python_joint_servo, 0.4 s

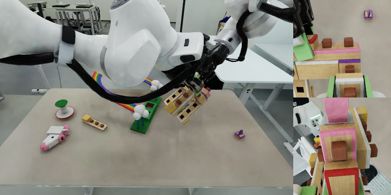R joints 16 5 -13 -105 41 75 -28, 434 -198 268, -50 58 -64, 27 -59 -76, 32. L joints -51 -4 -7 -122 -12 157 20, 353 -164 291, 27 -59 -76, -91 -41 0, 32. Camera -69 1 584, 79 -2 -61, -1 -100 2
right.servo_j([0.277, 0.088, -0.224, -1.830, 0.711, 1.313, -0.487])
right.gripper.move(0.032)
left.servo_j([-0.892, -0.074, -0.126, -2.124, -0.213, 2.743, 0.350])
left.gripper.move(0.032)

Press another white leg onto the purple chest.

right.servo_j([0.281, 0.088, -0.227, -1.831, 0.707, 1.313, -0.481])
right.gripper.move(0.001)
left.servo_j([-0.891, -0.061, -0.129, -2.117, -0.209, 2.748, 0.346])
left.gripper.move(0.000)
